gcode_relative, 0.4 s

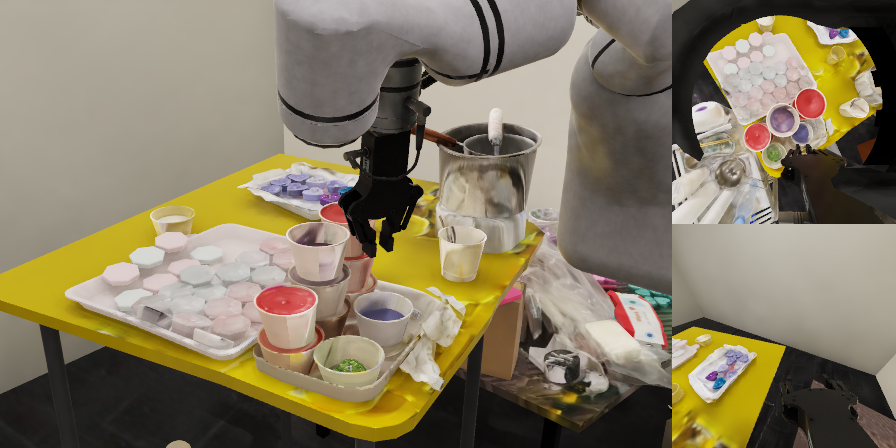R 528 -429 154, 78 29 -55, 36 -93 2, 62. L 222 218 137, 12 -12 -98, -43 -90 6, 17. Camera -139 820 462, 52 -75 -40, -82 -57 0

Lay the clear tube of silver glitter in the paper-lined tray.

T2 G91 G1 X1.9 Y-41.2 Z-12.5 A2.4 B2.1 C1.3 S15.9
